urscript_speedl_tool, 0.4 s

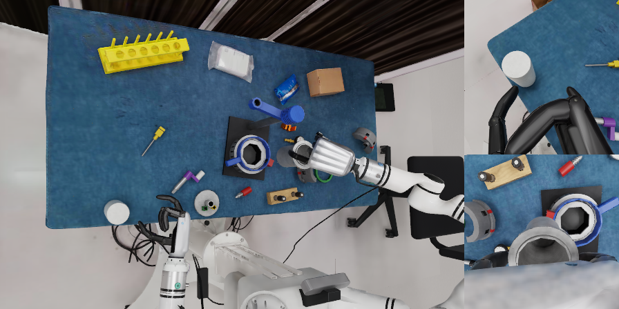R 569 745 56, 0 100 -1, -98 0 19, 81, tips -15 81 135, -27 149 148, -26 72 85, -38 80 64, -56 81 57. L 158 837 -90, -51 79 34, 58 2 81, 68, tips 29 85 124, 48 145 139, 41 79 83, 54 82 67, 68 86 54. Camera 967, 42 91 6, 91 -42 0

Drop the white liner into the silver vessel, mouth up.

speedl(in_tool([0.000, 0.157, 0.090, 0.00, 0.02, -0.45]), a=5) # right
rq_move(162) # right
set_thumb([0.000, 0.000, 0.000]) # right
set_index([0.000, 0.000, 0.000]) # right
set_middle([0.000, 0.000, 0.000]) # right
set_ring([0.000, 0.000, 0.000]) # right
set_little([0.000, 0.000, 0.000]) # right
speedl(in_tool([0.013, -0.090, 0.064, 0.11, 0.25, -0.20]), a=5) # left
rq_move(58) # left
set_thumb([0.000, 0.000, 0.000]) # left
set_index([0.000, 0.000, 0.000]) # left
set_middle([0.000, 0.000, 0.000]) # left
set_ring([0.000, 0.000, 0.000]) # left
set_little([0.000, 0.000, 0.000]) # left
